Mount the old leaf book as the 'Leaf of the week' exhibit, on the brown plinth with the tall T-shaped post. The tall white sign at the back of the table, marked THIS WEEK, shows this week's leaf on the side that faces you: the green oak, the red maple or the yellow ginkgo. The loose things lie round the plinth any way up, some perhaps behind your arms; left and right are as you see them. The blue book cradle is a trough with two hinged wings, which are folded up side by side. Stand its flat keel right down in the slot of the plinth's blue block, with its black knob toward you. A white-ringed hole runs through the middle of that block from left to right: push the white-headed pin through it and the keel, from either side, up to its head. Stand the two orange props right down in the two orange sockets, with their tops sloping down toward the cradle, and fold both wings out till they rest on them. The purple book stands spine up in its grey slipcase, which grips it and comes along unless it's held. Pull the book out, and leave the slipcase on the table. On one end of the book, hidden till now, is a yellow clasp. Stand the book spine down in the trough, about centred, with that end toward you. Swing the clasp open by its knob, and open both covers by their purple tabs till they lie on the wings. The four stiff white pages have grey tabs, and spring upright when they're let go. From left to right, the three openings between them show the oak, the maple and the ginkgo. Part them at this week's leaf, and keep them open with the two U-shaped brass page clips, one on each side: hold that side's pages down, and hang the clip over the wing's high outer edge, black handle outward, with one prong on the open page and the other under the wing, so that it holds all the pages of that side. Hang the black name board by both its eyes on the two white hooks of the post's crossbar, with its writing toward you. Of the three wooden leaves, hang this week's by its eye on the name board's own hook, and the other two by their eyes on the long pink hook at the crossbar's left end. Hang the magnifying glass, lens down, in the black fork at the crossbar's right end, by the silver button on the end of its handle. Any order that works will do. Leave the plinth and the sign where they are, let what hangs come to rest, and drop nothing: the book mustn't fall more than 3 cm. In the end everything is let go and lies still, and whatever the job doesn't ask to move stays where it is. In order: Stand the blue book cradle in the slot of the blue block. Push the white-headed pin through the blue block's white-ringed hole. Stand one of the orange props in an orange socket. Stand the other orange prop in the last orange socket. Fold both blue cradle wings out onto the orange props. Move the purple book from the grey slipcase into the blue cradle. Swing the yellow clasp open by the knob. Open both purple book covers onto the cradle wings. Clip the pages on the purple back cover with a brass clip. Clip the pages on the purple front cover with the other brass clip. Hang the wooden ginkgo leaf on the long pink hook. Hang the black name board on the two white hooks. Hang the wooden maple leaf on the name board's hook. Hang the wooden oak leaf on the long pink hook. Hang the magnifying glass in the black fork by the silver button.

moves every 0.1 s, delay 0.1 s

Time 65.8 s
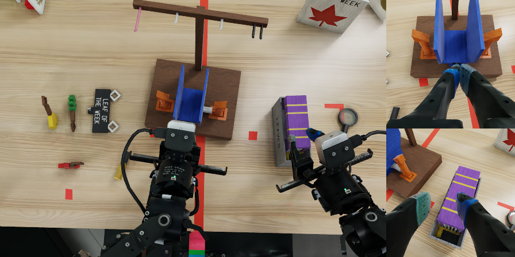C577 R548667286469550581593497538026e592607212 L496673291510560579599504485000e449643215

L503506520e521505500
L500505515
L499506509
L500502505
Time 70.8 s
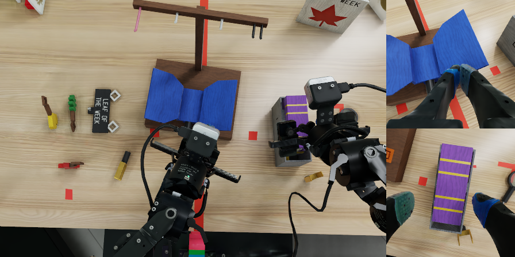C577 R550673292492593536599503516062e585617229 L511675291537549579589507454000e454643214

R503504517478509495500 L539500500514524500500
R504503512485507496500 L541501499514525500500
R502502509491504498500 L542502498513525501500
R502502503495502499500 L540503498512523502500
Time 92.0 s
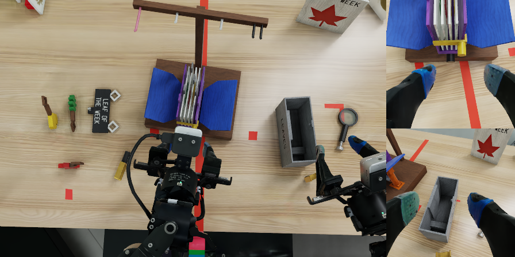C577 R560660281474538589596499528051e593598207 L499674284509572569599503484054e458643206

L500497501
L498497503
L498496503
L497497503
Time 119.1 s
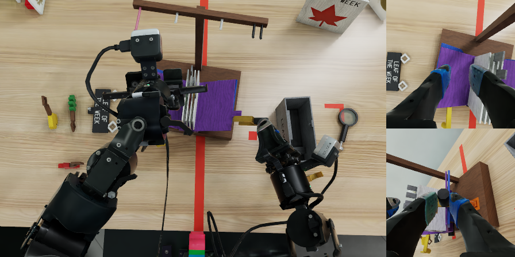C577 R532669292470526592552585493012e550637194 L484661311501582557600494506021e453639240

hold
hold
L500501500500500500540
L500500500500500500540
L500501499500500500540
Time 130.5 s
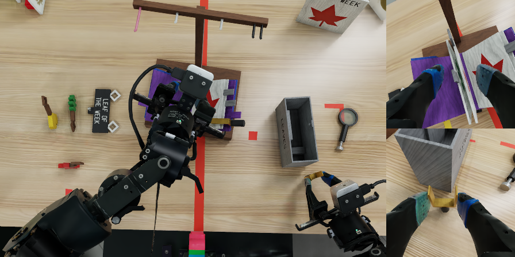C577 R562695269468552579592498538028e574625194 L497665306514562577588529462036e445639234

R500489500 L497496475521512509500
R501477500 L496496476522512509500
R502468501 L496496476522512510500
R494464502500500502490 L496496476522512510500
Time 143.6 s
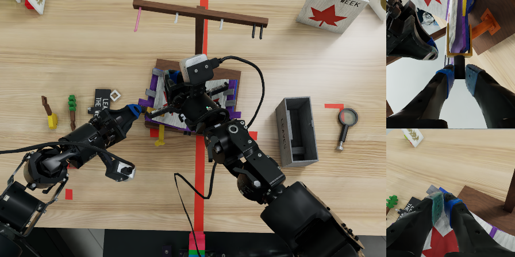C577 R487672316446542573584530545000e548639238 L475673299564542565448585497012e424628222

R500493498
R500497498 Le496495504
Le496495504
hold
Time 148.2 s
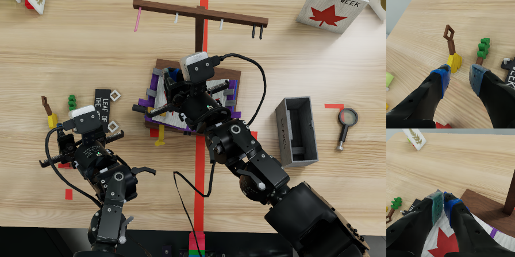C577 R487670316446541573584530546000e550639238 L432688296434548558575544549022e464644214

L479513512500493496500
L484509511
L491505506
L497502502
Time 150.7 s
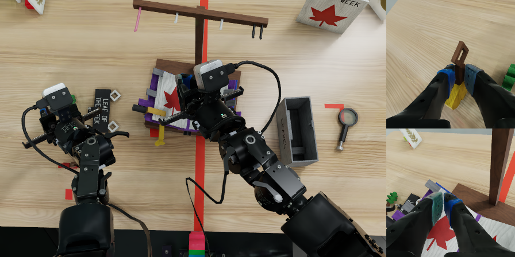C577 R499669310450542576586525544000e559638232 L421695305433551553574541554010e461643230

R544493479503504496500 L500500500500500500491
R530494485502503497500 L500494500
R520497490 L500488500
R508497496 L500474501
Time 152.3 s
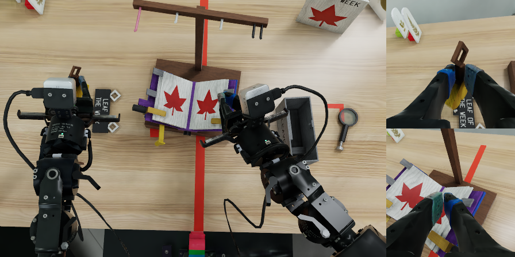C577 R513667304455542579589519540000e570634222 L450661312503536593599510493010e448642210

L534477506510525492491
L534477506510524493491
L534477507510524493491
L535477507510525492491
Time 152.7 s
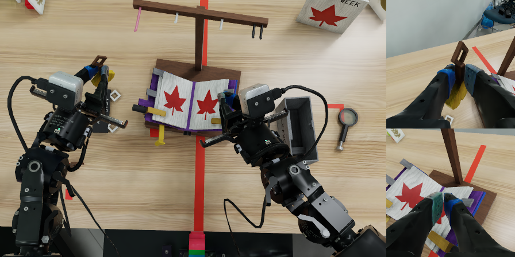C577 R513667304455542579589519540000e570634222 L464651314540520589591503458010e442640215

L533477507510525492491
L528482509508521494491e482490531
L522486512506516496491e484488531
L512494511503508499491
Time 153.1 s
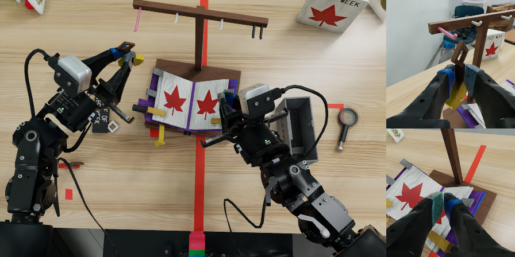C577 R513667304455542579589519540000e570634222 L475643318567505574574502433010e438638224

L505498510
L502501505
L502501501e494496503
L502501500e494496502
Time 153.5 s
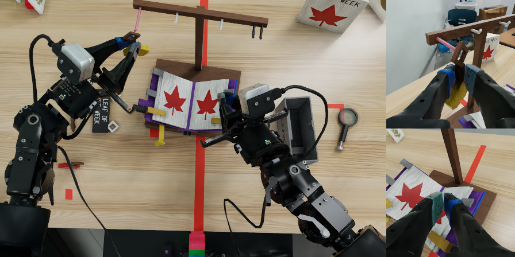C577 R513667304455542579589519540000e570634222 L477642320568503573573501432010e437636229

hold
hold
hold
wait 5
L500499500500502500491
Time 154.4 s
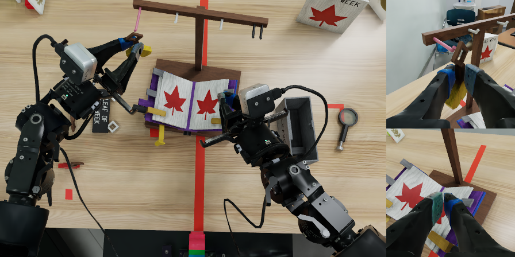C577 R513667304455542579589519540000e570634222 L477642320568503573573502432010e436636230

L500498501500503500491
L500497502501506499491
L501497503501508499491e488487516
L500500507501505501491e488487516
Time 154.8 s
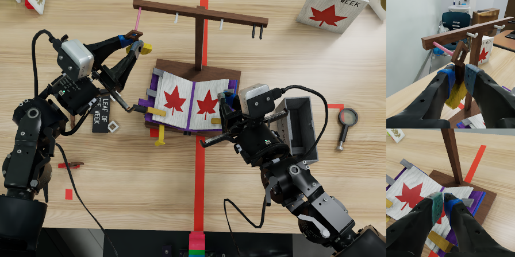C577 R513667304455542579589519540000e570634222 L478641321573501568568501427010e435634233

L501502509
L502503510
L502503510
L502502510e497491513
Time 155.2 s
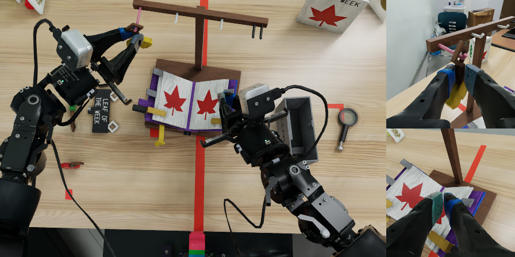C577 R513667304455542579589519540000e570634222 L477642325574501567567501426010e433631238

L502501510e495489514
L501502510
L500501511
L501501509
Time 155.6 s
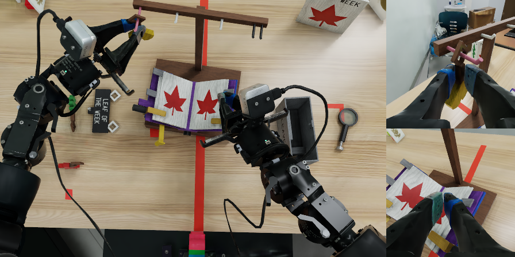C577 R513667304455542579589519540000e570634222 L478642329574502568568502426010e433629243

L503502506
L502504503e497492507
L502505500e494491506
L500504499
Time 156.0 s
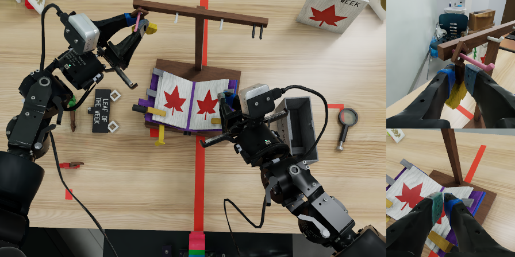C577 R513667304455542579589519540000e570634222 L479643331575501567566502425010e434627245

L499502500
hold
hold
L500501500499500500514
L500500500499500500514
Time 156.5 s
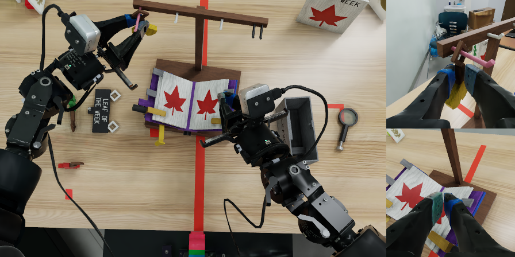C577 R513667304455542579589519540000e570634222 L479643331574501567567502426012e433627246

L500500500500500500510
hold
hold
hold
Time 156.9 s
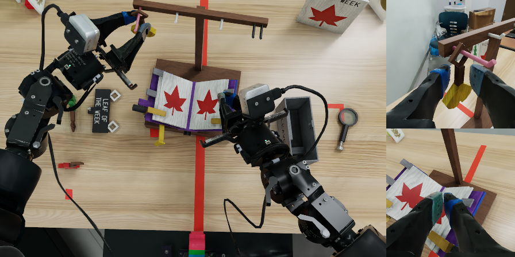C577 R513667304455542579589519540000e570634222 L479643331574501567567502426022e433626245

L496500496
L492500492
L482502484499499500500
L477506478497498500500
L476518478490492504500e475489475
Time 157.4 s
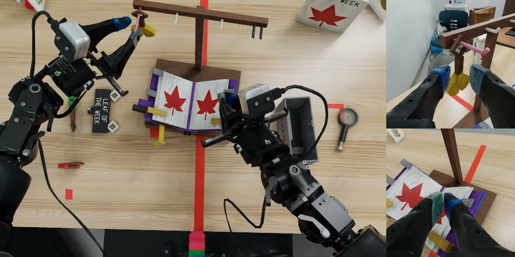C577 R513667304455542579589519540000e570634222 L472644326574503568568502426022e428625241

L480528480483487507500e476487474
L485536477479487509500
L486536476478486509500
L484536477478485509500
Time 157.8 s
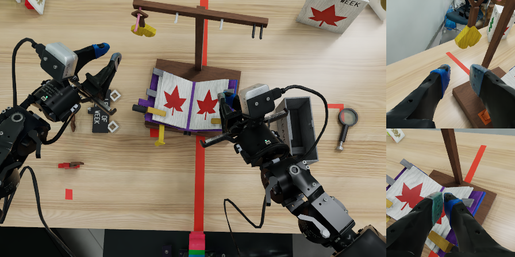C577 R513667304455542579589519540000e570634222 L463657319555531577583494444022e420621232

L485535478479485508500
L484535478479485508500
L484535478479485509500
L483535479478484509500
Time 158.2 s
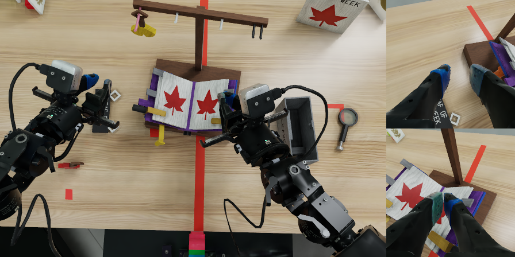C577 R513667304455542579589519540000e570634222 L455670311530560574594493467022e418619228

L484535478478484508500
L485535479479484508500
L487535480479485508500
L490536492485489506500
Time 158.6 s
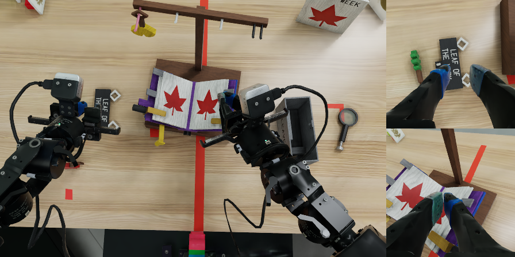C577 R513667304455542579589519540000e570634222 L448685301506584555600499491022e421622229

L491537503490492505500e522521512
L494530507495496503500e520519510
L498521509
L497509508
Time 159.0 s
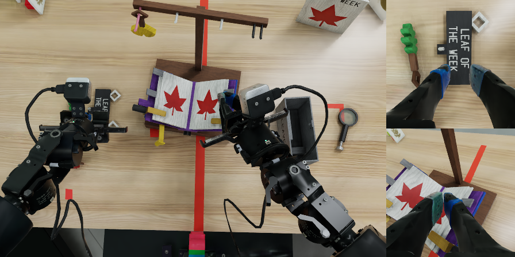C577 R513667304455542579589519540000e570634222 L446698302500589546600501498022e426628233

L498503504
hold
hold
hold
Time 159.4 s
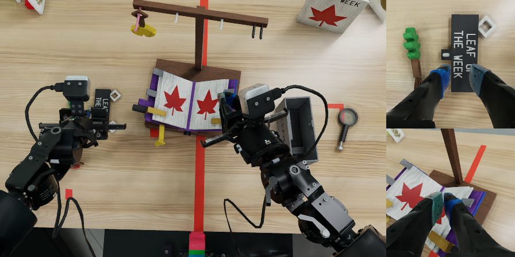C577 R513667304455542579589519540000e570634222 L446698303499589546600501499022e428629234

hold
hold
hold
hold
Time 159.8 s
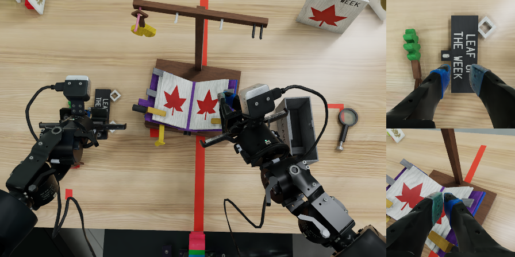C577 R513667304455542579589519540000e570634222 L446698303499588547600502498022e428629234

L500504504500500501536
L500509507500500500536
L500511509500500500522
L499512508
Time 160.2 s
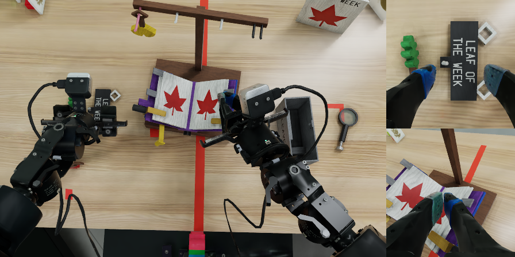C577 R513667304455542579589519540000e570634222 L446701306499588547600502499057e430630236

L500509507
L499506504
L499503502
hold
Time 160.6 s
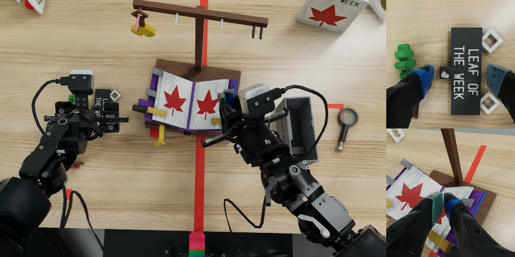C577 R513667304455542579589519540000e570634222 L446703308498588547600502499058e433631238

hold
hold
hold
L500500499500500500460
L500500499500500500460
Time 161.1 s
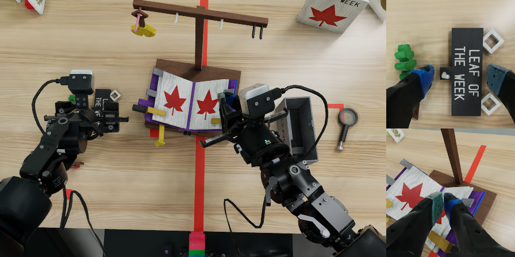C577 R513667304455542579589519540000e570634222 L446703308498588547600502499046e433631238

L500500500500500500460
L499500500500500500460
L500500499500500500460
L500494500
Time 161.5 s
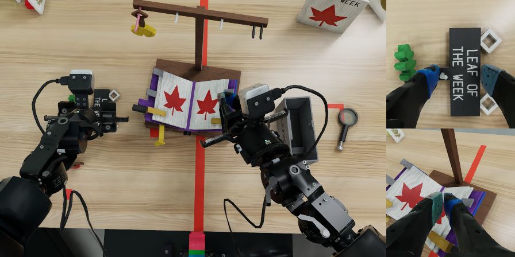C577 R513667304455542579589519540000e570634222 L446703308498588547600502499046e432631238

L500489500
L500477500
L500469500
L495470497500496499490
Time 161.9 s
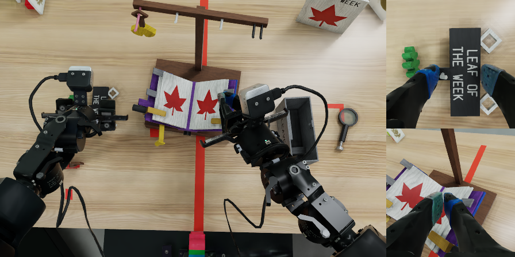C577 R513667304455542579589519540000e570634222 L446696308498588547600504497046e429629237

L489475494500493499490
L471492483500483498490
L457507473500475498490
L449516466498472499490
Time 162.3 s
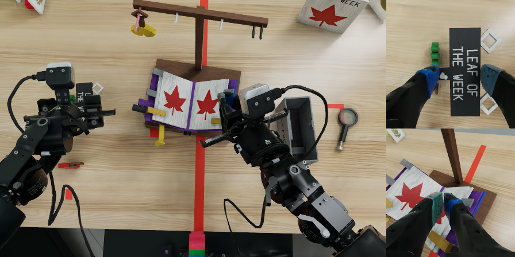C577 R513667304455542579589519540000e570634222 L435691303488587547598503519046e424626231

L449516467498472499490
L454516472499474499490e504509478
L457518474499477499490e509512482
L477521484499486499490
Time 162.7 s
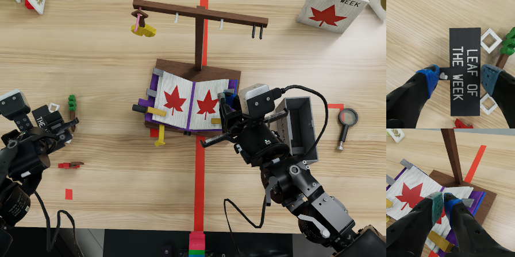C577 R513667304455542579589519540000e570634222 L416696292473588540586503552046e424628224

L491523492499494500490
L500516498
L499509500
L499504501
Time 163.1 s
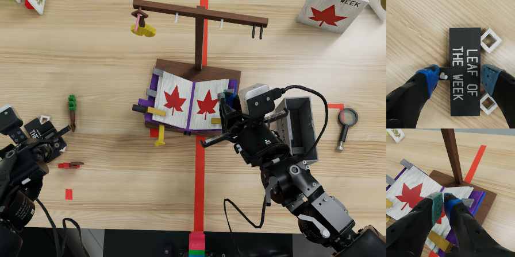C577 R513667304455542579589519540000e570634222 L414703289471588537582503557046e427631223

L500503501
L500502500
L501502499
L501502499
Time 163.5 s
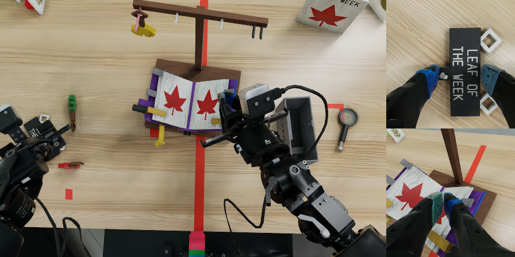C577 R513667304455542579589519540000e570634222 L414703290471588538582503557046e428631223

L501502499
L501502499
L501502498
L501502498
L501502499
hold
L501502498
L501502498
L501502499
hold
L501501499499500499518
L501501499499501499518
L500501499500500500514
hold
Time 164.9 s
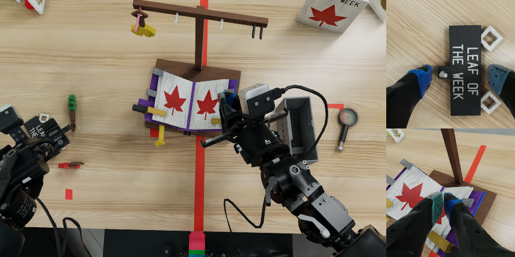C577 R513667304455542579589519540000e570634222 L414704290471588538583503556062e428631223

hold
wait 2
L501494498
L503489496500500499500
L504485494498506500500
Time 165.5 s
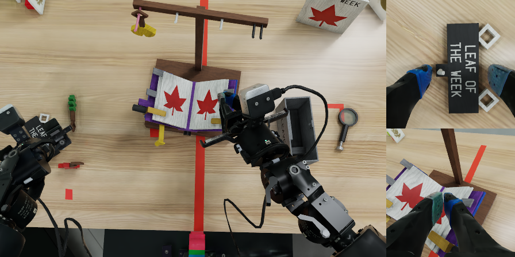C577 R513667304455542579589519540000e570634222 L415703289472588538583503555062e427630222

L503482493496510502500
L503487495494517505500
L503494497492523506500
L502497499491526507500
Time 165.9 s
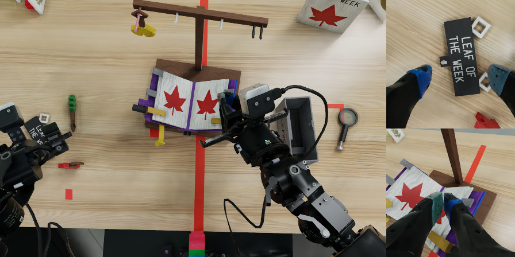C577 R513667304455542579589519540000e570634222 L416698286476590535593511536062e422626221

L500494503492526508500e494492506
L500494502491526508500e495493506
L501495501491525507500
L499495501492525508500
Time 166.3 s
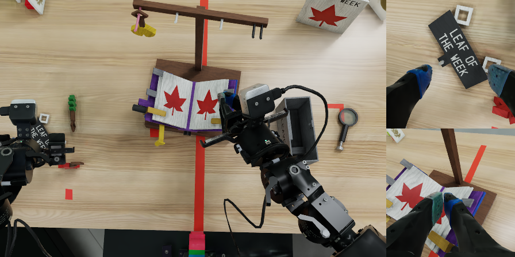C577 R513667304455542579589519540000e570634222 L417697287479593532597523497062e419622224

L500496500492525508500
L499496500492526507500
L499496502493526507500
L497497501493525508500
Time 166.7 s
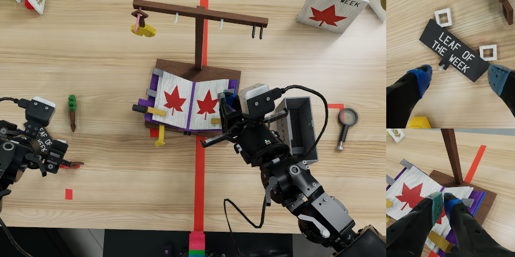C577 R513667304455542579589519540000e570634222 L419695288483594529586529458062e418619227

L497498500493525508500
L496498500493525508500
L496498501494525508500
L497498502495525508500
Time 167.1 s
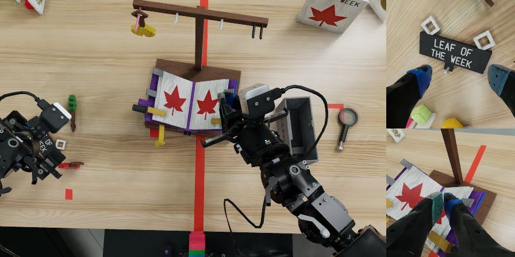C577 R513667304455542579589519540000e570634222 L419695288483595526561531427062e417617229

L497499501494526508500
L497499500494526507500
L495499501495525507500
L495500501495525507500
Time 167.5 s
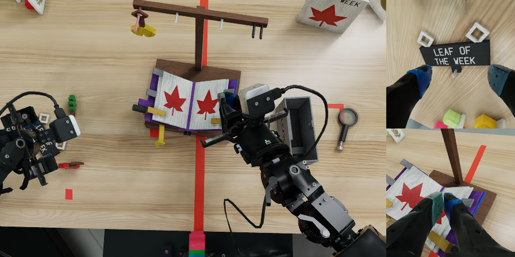C577 R513667304455542579589519540000e570634222 L420695289483595526526529408062e417615232

L496500500495526507500
L496500500496526507500
L495501500496526507500
L495501500495526507500
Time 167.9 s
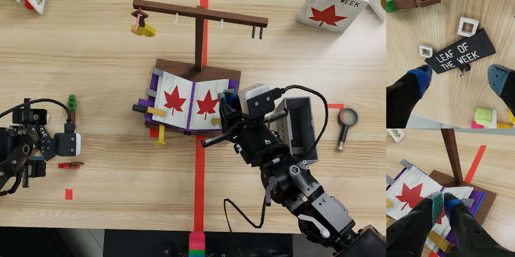C577 R513667304455542579589519540000e570634222 L420696289485595526486524404062e416614234

L495501500495525507500
L495501501495525507500
L495501501495526507500
L496500501496526507500
